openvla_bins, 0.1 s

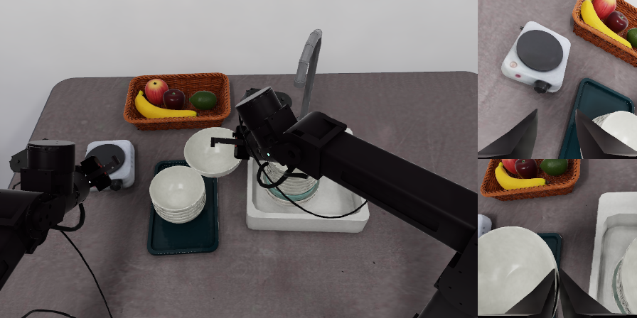R 11 -30 740, -31 -6 95, 95 6 32, 4. L -289 36 722, -6 -16 98, 87 -49 -3, 31. Camera 781, -1 -63 -78

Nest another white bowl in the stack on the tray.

110 136 136 128 123 122 0 129 128 128 128 128 128 88
